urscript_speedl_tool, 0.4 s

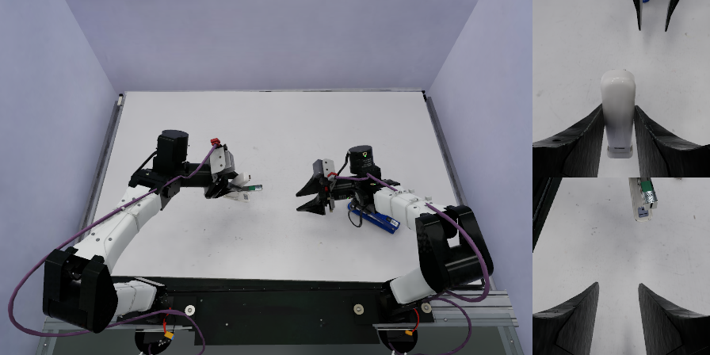R 83 831 418, -97 22 -3, -3 2 100, 42. L -83 757 436, 91 38 20, 16 13 -98, 28. Camera 951, -1 86 51, 100 1 0

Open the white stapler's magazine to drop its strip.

speedl(in_tool([-0.020, 0.002, 0.000, -0.01, 0.00, 0.01]), a=5) # right
rq_move(138) # right
speedl(in_tool([-0.064, -0.128, -0.050, 0.12, -0.73, 0.35]), a=5) # left
rq_move(255) # left
